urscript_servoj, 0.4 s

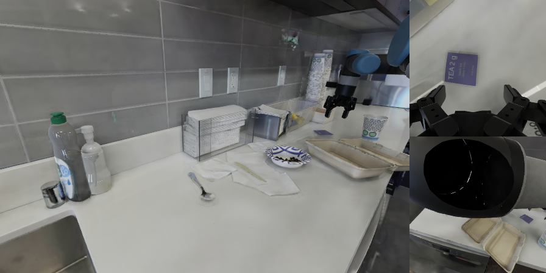R joints -238 -42 50 -100 -85 -26, 559 -606 90, 8 3 -100, -53 -85 -7, 85. Camera 228 491 341, 73 -59 -35, -63 -78 0
servoj([-4.1555, -0.7290, 0.8781, -1.7386, -1.4885, -0.4558])
rq_move(0)

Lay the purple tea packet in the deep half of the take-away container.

servoj([-4.0810, -0.6523, 0.8030, -1.7205, -1.5731, -0.2639])
